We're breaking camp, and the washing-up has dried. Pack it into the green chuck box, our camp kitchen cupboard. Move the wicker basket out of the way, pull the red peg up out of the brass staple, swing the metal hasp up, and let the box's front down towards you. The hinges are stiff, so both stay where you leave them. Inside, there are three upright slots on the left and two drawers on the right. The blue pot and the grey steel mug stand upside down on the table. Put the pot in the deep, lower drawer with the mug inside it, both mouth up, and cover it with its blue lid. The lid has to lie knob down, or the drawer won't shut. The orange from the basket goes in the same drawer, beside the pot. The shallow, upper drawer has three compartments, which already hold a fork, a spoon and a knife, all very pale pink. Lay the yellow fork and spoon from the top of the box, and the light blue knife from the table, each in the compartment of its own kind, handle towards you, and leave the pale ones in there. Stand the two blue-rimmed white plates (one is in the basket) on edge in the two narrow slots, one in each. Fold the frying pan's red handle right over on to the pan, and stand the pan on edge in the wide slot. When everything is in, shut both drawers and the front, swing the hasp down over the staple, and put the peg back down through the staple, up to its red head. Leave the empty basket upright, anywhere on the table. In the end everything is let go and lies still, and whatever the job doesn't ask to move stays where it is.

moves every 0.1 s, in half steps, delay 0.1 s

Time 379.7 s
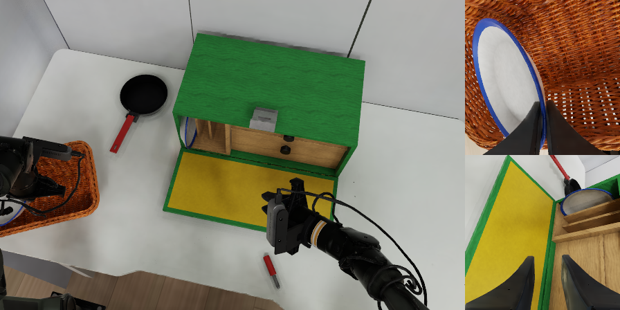C565 R515709319436549559500423564024 L384720328472596497596527490003

R501506496 L507468503
R501504496 L505468505
R501504496 L507468505
R499504496 L507474505
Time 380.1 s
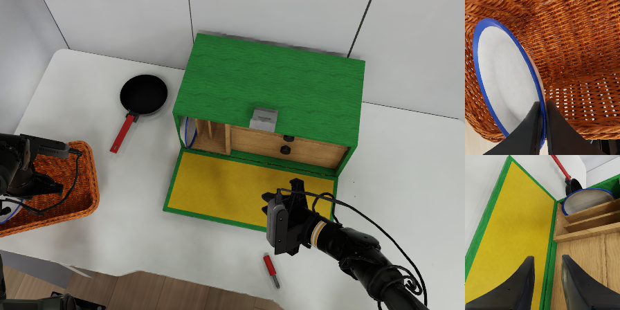C565 R515709319436550559500424565024 L383717328472596497596527490003

L507480503
L507484503
L505486505
L507486505
